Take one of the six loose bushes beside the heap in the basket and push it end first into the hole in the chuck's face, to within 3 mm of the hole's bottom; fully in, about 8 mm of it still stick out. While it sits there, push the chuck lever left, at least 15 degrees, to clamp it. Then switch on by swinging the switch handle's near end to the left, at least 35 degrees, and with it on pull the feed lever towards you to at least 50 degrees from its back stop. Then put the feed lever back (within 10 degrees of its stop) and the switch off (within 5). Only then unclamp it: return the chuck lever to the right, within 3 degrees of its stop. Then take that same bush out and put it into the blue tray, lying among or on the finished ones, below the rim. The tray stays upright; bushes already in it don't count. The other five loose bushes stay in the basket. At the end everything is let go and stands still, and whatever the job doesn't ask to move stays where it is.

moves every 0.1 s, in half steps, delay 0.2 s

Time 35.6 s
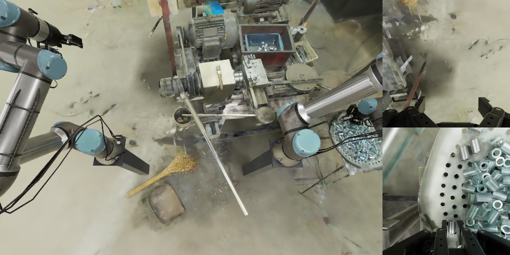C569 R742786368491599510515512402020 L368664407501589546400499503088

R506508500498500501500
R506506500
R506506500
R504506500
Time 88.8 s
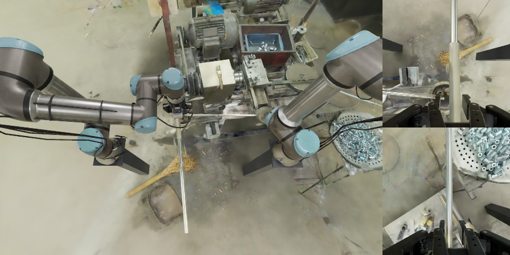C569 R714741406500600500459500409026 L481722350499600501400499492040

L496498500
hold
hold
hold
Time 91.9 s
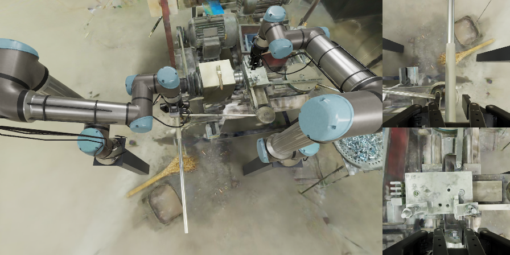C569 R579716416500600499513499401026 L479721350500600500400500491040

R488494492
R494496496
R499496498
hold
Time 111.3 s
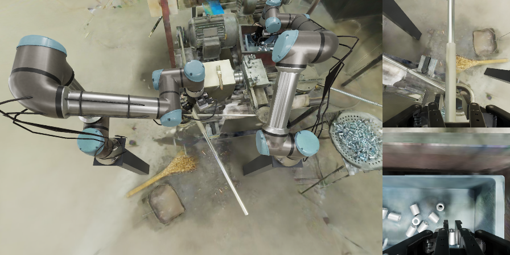C569 R610764500500600500400500499014 L502721357500600500410500457040

R498542501
R498540501
R498530501
R497520499
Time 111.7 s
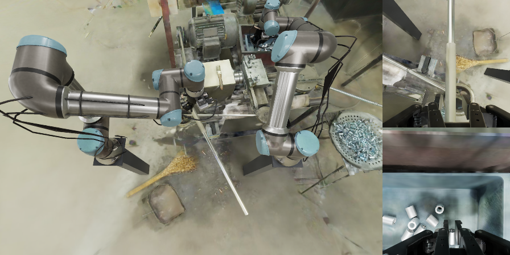C569 R610769500500600500400500499014 L502721357500600500410500457040

R497510499500498500514
R499504498500498500510
R500502500500498500510
R500502500500500500510
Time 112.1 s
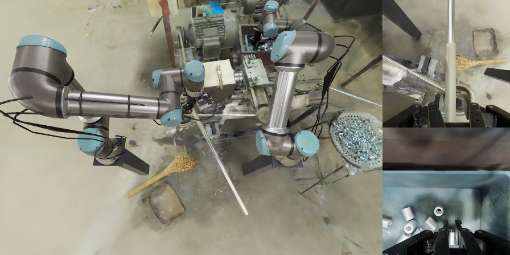C569 R610772500500600500400500499014 L502721357500600500410500457040

R500500500500500500509
hold
hold
hold
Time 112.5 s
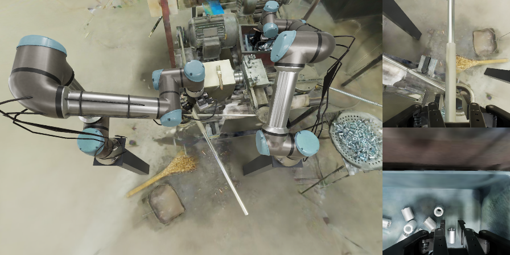C569 R610772500500600500400500498024 L502721357500600500410500457040

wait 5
R498476501
R498450501
R498406501
R499364503
R499336503
R501320502
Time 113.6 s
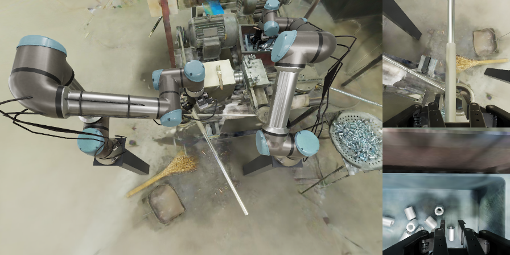C569 R610768499500600499400500499024 L502721357500600500410500457040

R501356502
R501398502
R500440500
R500466500
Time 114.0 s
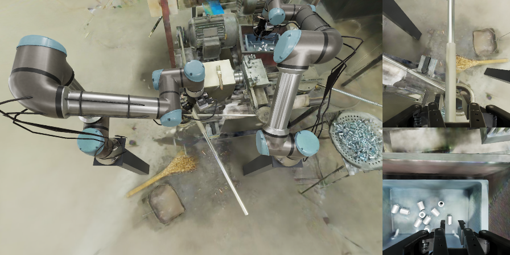C569 R610749500500600499400500499024 L502721357500600500410500457040

R501484502
R499494503
hold
R499504503
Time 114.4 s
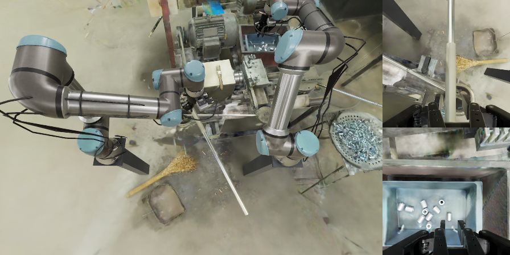C569 R610743499500600499400500499024 L502721357500600500410500457040

R501506502
R500506500
R500506500
R500506500
R500506500
R500506500
R500506500
R500506500
R500504500
R500504500
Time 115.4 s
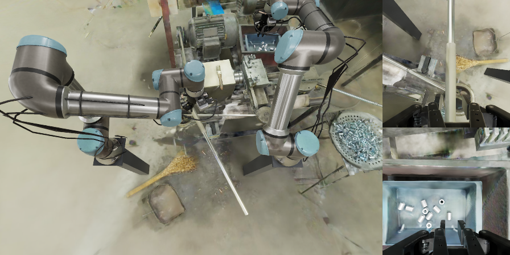C569 R610743500500600500400500499024 L502721357500600500410500457040

hold
hold
hold
hold
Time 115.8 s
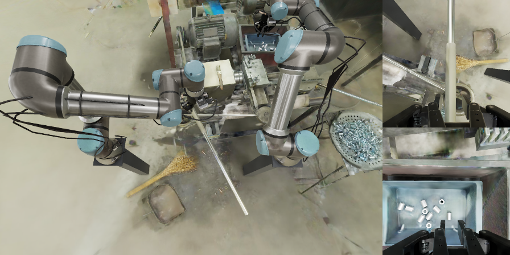C569 R610743500500600500400500499024 L502721357500600500410500457040

hold
hold
hold
hold
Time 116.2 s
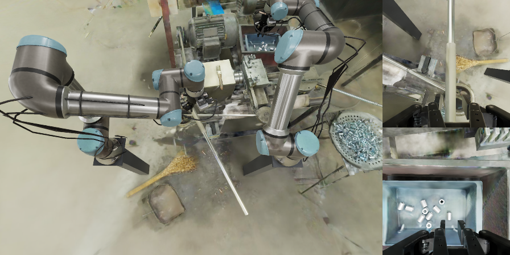C569 R610743500500600500400500498024 L502721357500600500410500457040

hold
hold
hold
hold
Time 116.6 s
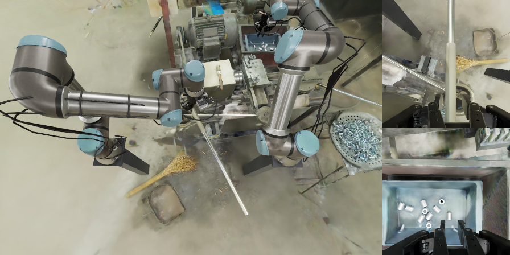C569 R610743500500600500400500498024 L502721357500600500410500457040

hold
hold
hold
hold
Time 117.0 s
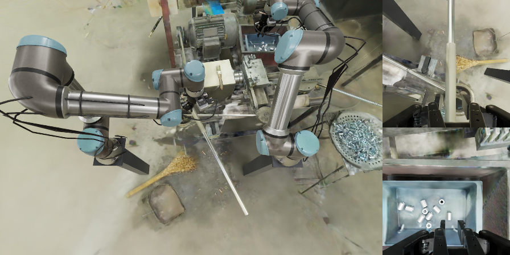C569 R610743500500600500400500498024 L502721357500600500410500457040

done
